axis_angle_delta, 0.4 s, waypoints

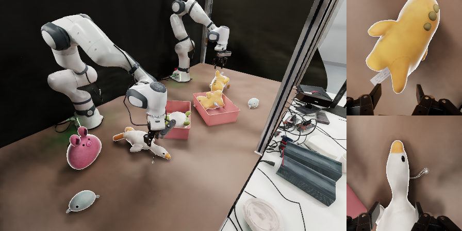R 523 -404 86, -18 -2 -98, 16 -99 -1, 63. L 340 625 189, 0 0 -100, -64 -77 0, 63. Camera 1042 -820 724, -54 61 -58, 75 66 0

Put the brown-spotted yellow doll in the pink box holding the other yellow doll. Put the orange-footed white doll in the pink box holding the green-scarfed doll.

right position: -0.8 -0.1 -5.0; rotation: -0.97 -0.23 -0.07 0.6; gripper: 6.3
left position: 0.1 0.1 -5.6; rotation: -0.10 -0.97 -0.22 0.2; gripper: 6.3
